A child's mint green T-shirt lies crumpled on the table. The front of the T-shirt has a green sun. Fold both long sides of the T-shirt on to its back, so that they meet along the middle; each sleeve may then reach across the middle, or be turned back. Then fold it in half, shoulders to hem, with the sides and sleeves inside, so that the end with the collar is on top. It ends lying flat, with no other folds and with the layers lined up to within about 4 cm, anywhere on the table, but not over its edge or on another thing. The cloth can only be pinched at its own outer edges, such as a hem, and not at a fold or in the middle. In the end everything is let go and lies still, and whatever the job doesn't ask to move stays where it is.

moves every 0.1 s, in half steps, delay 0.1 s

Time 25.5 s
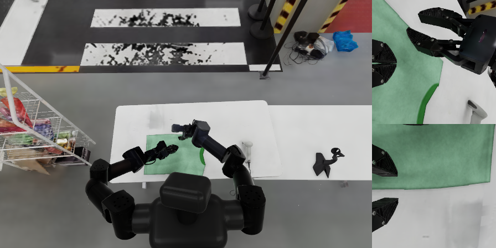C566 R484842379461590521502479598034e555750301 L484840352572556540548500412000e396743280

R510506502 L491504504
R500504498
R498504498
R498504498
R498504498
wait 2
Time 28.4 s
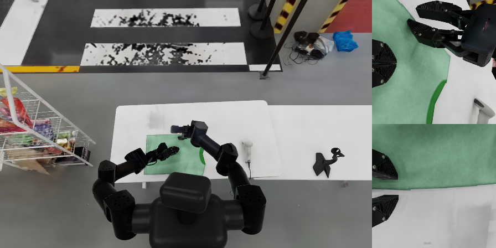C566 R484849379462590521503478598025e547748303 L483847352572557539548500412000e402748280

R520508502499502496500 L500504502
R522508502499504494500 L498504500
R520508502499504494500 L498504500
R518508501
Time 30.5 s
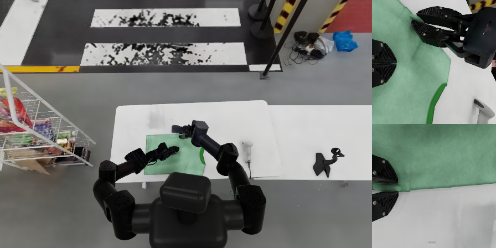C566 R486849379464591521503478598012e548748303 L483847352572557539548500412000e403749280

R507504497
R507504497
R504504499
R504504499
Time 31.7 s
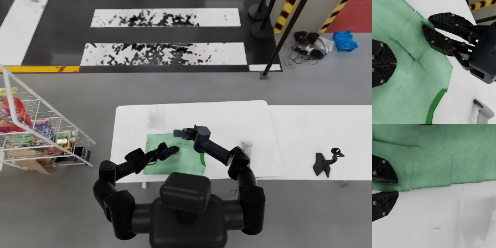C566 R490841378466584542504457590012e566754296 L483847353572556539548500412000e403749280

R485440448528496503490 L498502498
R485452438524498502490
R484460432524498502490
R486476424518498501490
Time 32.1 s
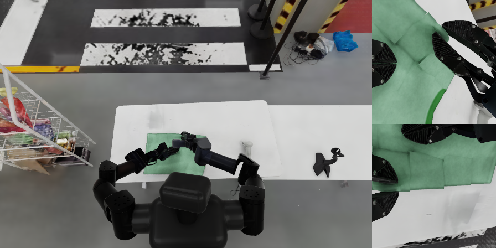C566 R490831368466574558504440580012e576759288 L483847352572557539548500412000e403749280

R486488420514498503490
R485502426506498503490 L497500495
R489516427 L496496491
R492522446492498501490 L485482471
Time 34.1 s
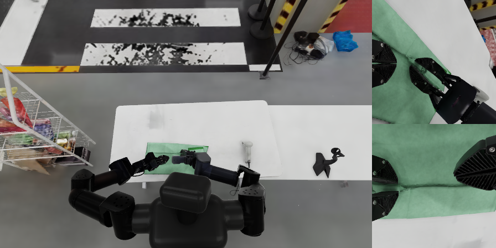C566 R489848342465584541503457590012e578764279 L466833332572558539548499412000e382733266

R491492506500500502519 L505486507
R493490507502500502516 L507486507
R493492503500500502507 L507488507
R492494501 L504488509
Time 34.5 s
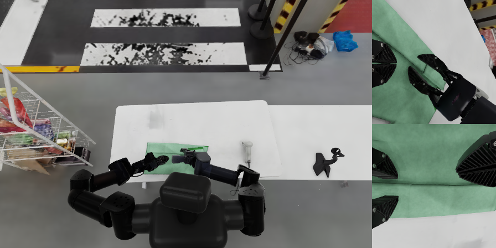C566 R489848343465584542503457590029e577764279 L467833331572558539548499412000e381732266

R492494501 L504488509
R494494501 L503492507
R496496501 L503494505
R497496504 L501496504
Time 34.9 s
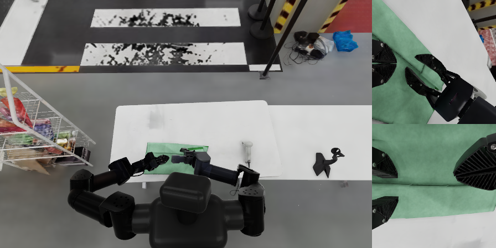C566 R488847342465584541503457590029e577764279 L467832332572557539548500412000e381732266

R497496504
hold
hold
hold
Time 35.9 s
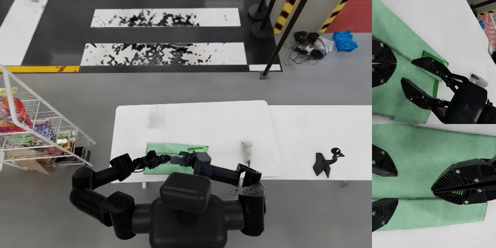C566 R487839328463591521504479598035e578763280 L473832332577559523528500404000e386734273

R486486422446506504500 L544528528501550506500
R486520410449506503500 L547544531501546506500
R490544411453506501500 L549556533501542508500
R495536438471504501500 L527536521501522506500
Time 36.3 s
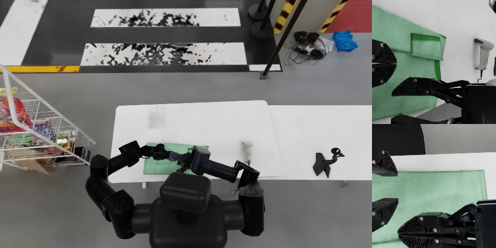C566 R484839313461592492508511599035e575763282 L482838336579562497496500400000e397739284

R502516480492502499500 L502514513
L487508502
L496506497
L499504496
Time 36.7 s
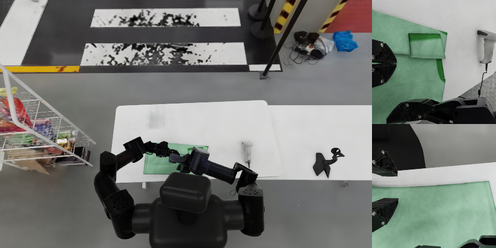C566 R483842307461591485509520598035e574764281 L484841338577563493491501400000e405743288

L501504496
L498504498
L498504498
hold
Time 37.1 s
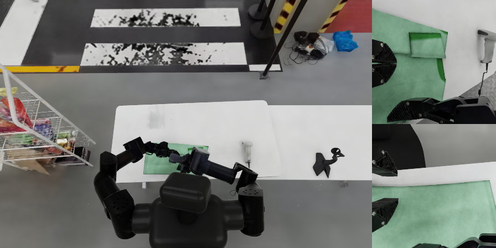C566 R483842308461591486509519598035e573764281 L484841338577563493491500400000e405743288

hold
hold
R498510498498500500488 L500508500
R498520498498500500488 L500518500
R496522497498500502491 L500520498500502500500
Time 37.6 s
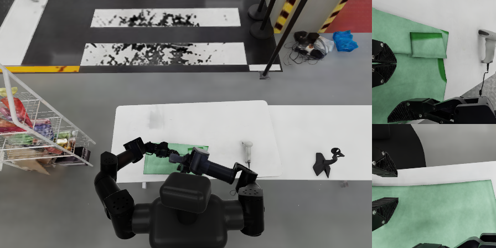C566 R483844308461591485509520598027e573764280 L484843338577563493491500400000e406744288

R498518498 L500518500
R498514498500502500500 L500512502
R496514497 L500512500
R496514497 L500512500
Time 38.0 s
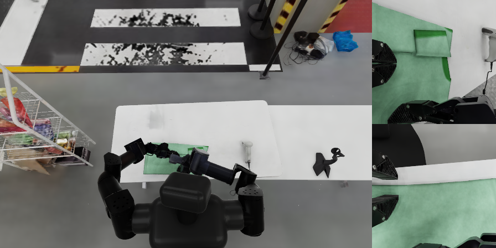C566 R483848307461591485510520597024e572765279 L484846338577564493490500400000e410747288

R498514500 L502512500500502500500
R502512500 L500508502
R506510499498502498476 L500504500
R508508499498502498476 L498504498
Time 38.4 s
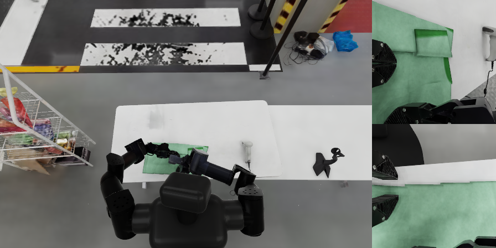C566 R482849308460591486509519598016e571765279 L485847338577563492489501401000e412748288

R507506493498502500484 L496504497
R507506497498502498489 L496504497
R507506497498500498489 L496504497
R507506497498500498489 L496504497
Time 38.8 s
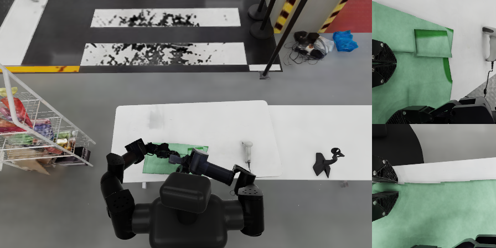C566 R482849307460591485510520597012e571765279 L485847338577563492489501401000e412748288

R507506497 L498504498
R507506497 L498504498
R507506497 L496504497
R507504497 L496504497
R507504497 L496504497
R507506497 L496504497
R507506497 L496504497
R507504497 L496504497
R517480495486500499490 L496504497
R530454493471500501490 L496504497
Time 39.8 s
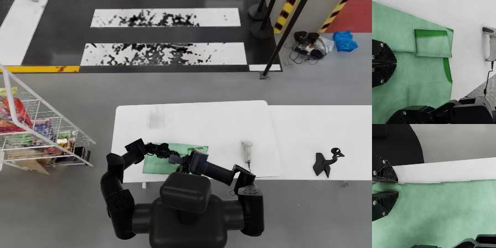C566 R483848305461590480510525596012e571764281 L485848338577563492489501401000e412748288

R522436524477502502490 L496504497
R510434543484502501490 L496504501
R505440552487500502490 L498504502
R506446564489502502490 L496504501
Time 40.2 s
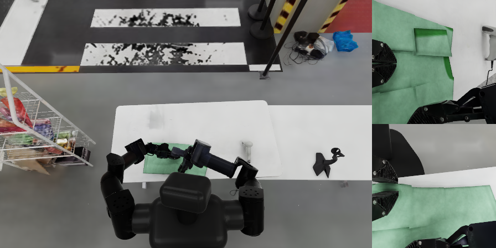C566 R486837309460586468510538592012e572760287 L485848338577563492489501401000e412748288

R507460572494502501490 L496504499
R506470578496500501490 L496504499
R506486578 L496504499
R508502579502500498490 L496504499
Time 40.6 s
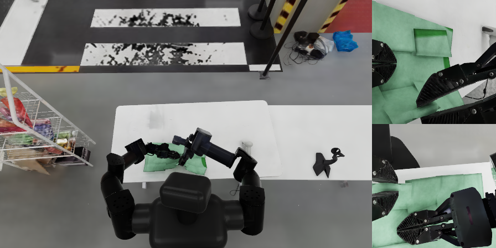C566 R487830324459583463509544589012e569753297 L485848338577563492489501401000e412748289

R508518569507502497490 L489492514
R507526560511500498490 L483480527
R507536548510500500490 L471464546
R507540540510500500490 L466452553
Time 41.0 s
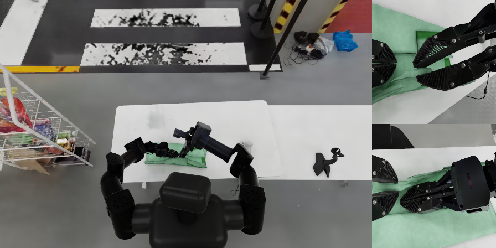C566 R488835336459586469510538592012e564751301 L482845341577564491489500401000e411747289

R505538527509500498490 L461452548
R512540523509502496490 L463458536
R516536515509502496490e498498502 L469466525
R507520503e503496505 L485478516
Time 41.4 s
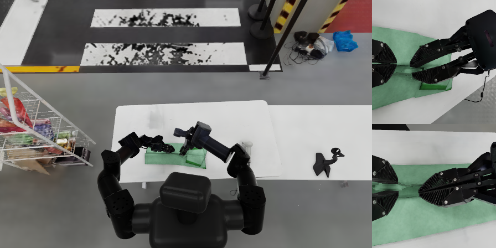C566 R488842340460588474511533594011e562751301 L474838347576564492489500401000e409743291

R503510505 L488480512
R500510510504500501490 L486480512
R501510506 L483480513
R500510502502500500490 L488482510
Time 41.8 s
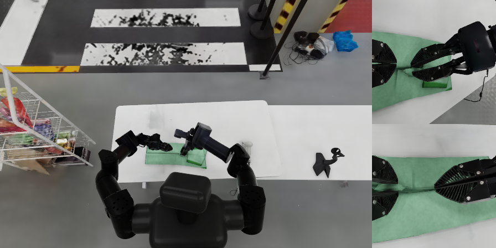C566 R489844341460588476511531595010e562751301 L471835349576564492489500401000e407742291

R500508502 L488484510
R498508502502500500490 L490484510
R500508502 L490484510
R498508502502498500490 L488484510
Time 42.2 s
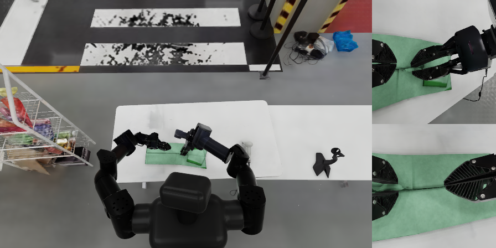C566 R489846342460589477511530595010e561751301 L469834349576564492489500401000e406741291

R500506502 L495488507
R498502500500500500520 L499490506
R500500500500500500520 L501492504
R498500500500500500517 L501492504
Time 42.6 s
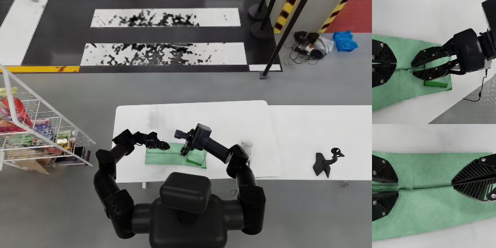C566 R489847342461589477510529595023e561751301 L468833350576564492489500401000e405740291

R498500500500500500507 L503492505
L501494506
L501496504
hold
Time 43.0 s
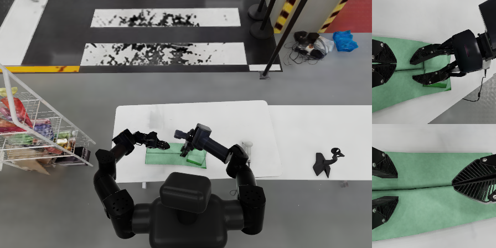C566 R489847342460589477510529595029e560751301 L468832350577564492489500401000e405740291

hold
hold
hold
hold
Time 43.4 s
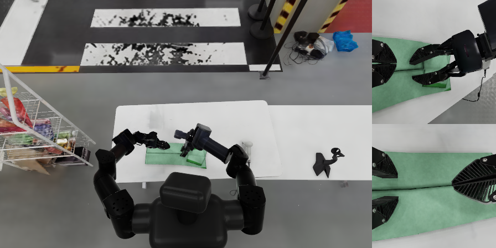C566 R489847342461589477510529595029e561751301 L468832350577564492489500401000e403739290

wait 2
R511472518502500500500 L504494499491482504536
R522444537506502503500 L509488498484462509536
R560434529509504506500 L515486486484464509529
R591442505511506506500 L522490482484470507512
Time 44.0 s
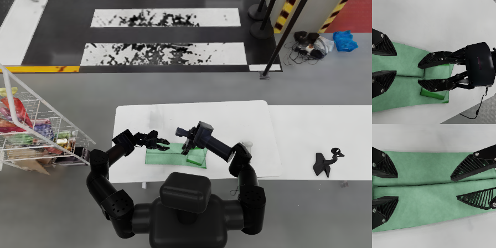C566 R494839346459589480511526596029e570749300 L468831352574568503512492401032e397734288

R610454488511506506500 L521494484484470507500
R603452483511506508500 L521494486486470508500
R600450486511506506500 L527494487486470508500
R602450486511506506500 L531494485487468506500
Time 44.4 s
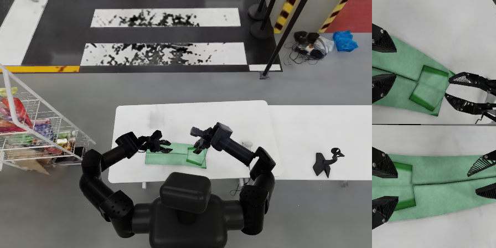C566 R517830344455589490515519597029e595746291 L472831350567573513536483408035e392730285

R603452484511506506500 L538494483487466506500e494508489
R606452485511506506500 L541496479487464506500
R604452487511504506500 L556496474482458509500
R604452487511504506500 L562498471475454512500
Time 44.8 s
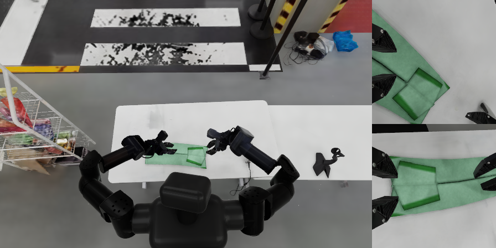C566 R536821342452587497518513598029e612739280 L478831348558578523559479422035e392732285

R604454487511506506500 L578494466476454510500
R606454485509506504500 L578498466477450512500
R602456486509506504500 L583504460480450510500
R596458489511506504500 L584506463484448509500
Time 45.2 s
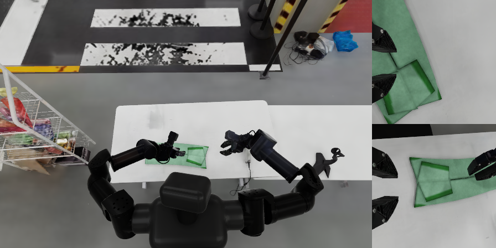C566 R559811339447585507522506597029e627722266 L494830341538588528588476458035e403741287

R592462487507504503500 L587514459484452509500e580580484
R592466487506504503500 L596520455485458505500e593580481
R583468489506504501500 L600532455487464504500
R579472490 L600542454487472504500
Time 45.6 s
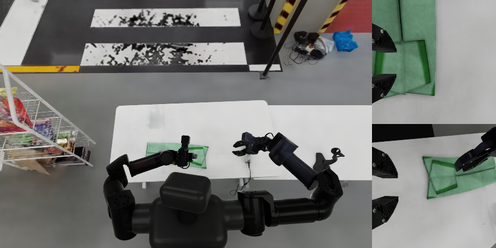C566 R574804337445583513524501597029e632708260 L509833335524592530597479487035e418753286

R567476488502502500500 L601548452489474506500
R563478489504502503500 L596552453489474506500
R538488493 L557536466491486502500
R515498495 L513518486497496504500
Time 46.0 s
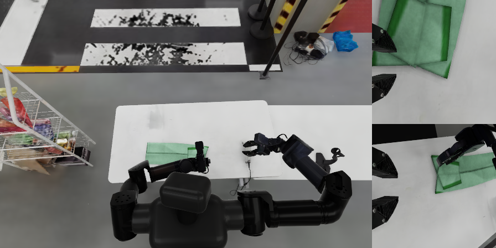C566 R587799336445582516526498597029e633698257 L529841327517595527598481506035e438762283

R499500496 L491506502
hold
hold
hold
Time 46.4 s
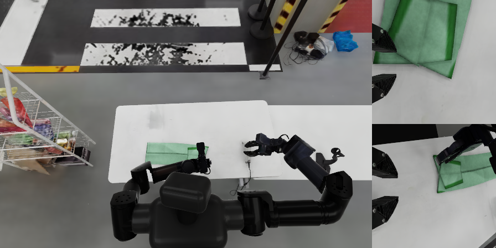C566 R588799336445582516526498597029e633698256 L529842327515595526598482507035e441762282

L501512496500500500488
L501520496500498500489
L501524494498498500491
L501514494
